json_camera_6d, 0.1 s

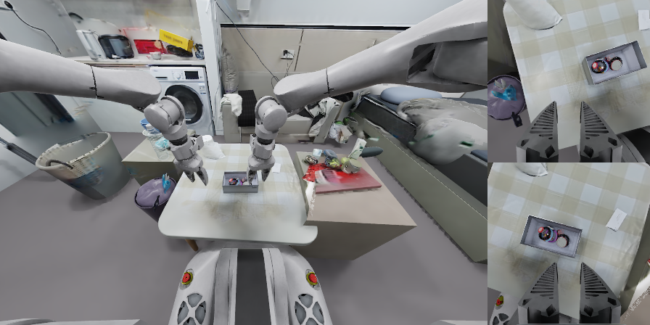R 61 82 637, -4 67 74, 96 -17 21, 59. L -204 85 628, 3 67 74, 96 20 -22, 59. Base. Camera 603, 0 -75 -66
{"right": {"position": [0.061, 0.082, 0.637], "rotation": [-0.269, -0.723, 0.637, 0.962, -0.174, 0.209], "gripper": 0.059}, "left": {"position": [-0.204, 0.085, 0.628], "rotation": [0.295, -0.717, 0.632, 0.955, 0.200, -0.219], "gripper": 0.059}, "base": [0.000, 0.000, 0.000]}

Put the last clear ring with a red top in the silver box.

{"right": {"position": [0.064, 0.084, 0.634], "rotation": [-0.280, -0.724, 0.630, 0.959, -0.182, 0.217], "gripper": 0.060}, "left": {"position": [-0.204, 0.085, 0.628], "rotation": [0.294, -0.717, 0.632, 0.955, 0.199, -0.219], "gripper": 0.060}, "base": [0.000, 0.000, 0.000]}
